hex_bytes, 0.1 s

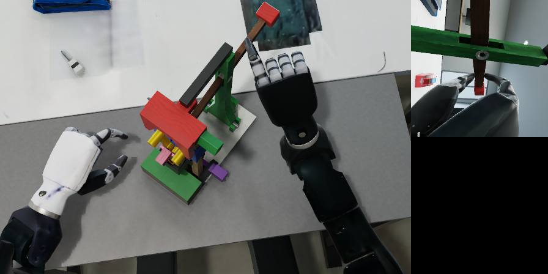R 63 784 370, -41 -12 91, -12 -98 -18, 16, tips 19 96 171, 20 132 188, 2 93 123, -16 98 125, -34 101 121. L -140 936 246, 76 54 37, 10 -66 75, 30, tips 11 90 169, 14 141 181, 20 94 118, 37 92 111, 53 94 119. Camera 1018, 0 96 27, 100 0 0

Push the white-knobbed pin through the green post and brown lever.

800800800800800800FFF80080080080080080080080080080080080080080080083B83A86988B87B89F9E5800800800800800800800800800800800800800800800
